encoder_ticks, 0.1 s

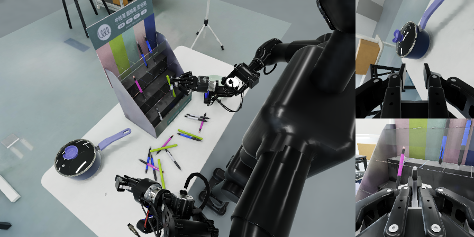R joints 45 -19 5 90 51 22 44, 475 -36 240, 89 46 -1, 46 -89 2, 9. L joints 3 80 -43 -118 -35 14 -34, 365 414 204, 87 8 -49, -39 -50 -77, 31. Camera 103 451 860, 32 -45 -84, -82 -58 0
2557,1833,2108,3068,2627,2302,2549,9,2080,2958,1560,709,1650,2203,1662,31

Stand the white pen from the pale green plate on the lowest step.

2431,1888,2254,3069,2538,2200,2527,0,2080,2958,1560,709,1650,2203,1662,30
